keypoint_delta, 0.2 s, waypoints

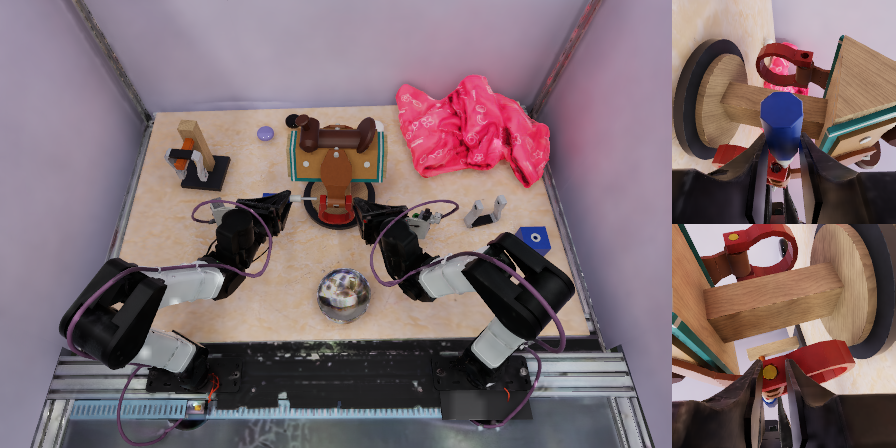R 32 825 510, -23 24 94, -3 97 -25, 20. L -142 812 521, 23 25 94, 2 -97 25, 22. Camera 951, -3 87 49, 100 3 0

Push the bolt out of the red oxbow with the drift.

R500500500500495501500504499 L504507499501516497500491503
